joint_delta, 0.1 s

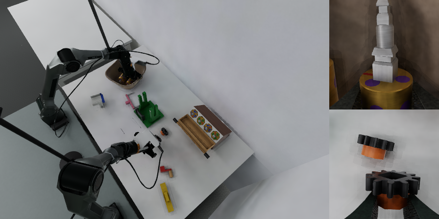R joints 40 102 -35 74 -29 -45, 333 -148 40, 73 1 -69, 4 -100 4, 27. L joints -4 128 -99 -5 61 -30, 455 260 23, 3 -3 -100, 48 -88 4, 40. Camera 187 -437 902, 30 41 -86, 80 -60 -1

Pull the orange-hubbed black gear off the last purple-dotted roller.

R508550509424473629489 L500485512536496499489
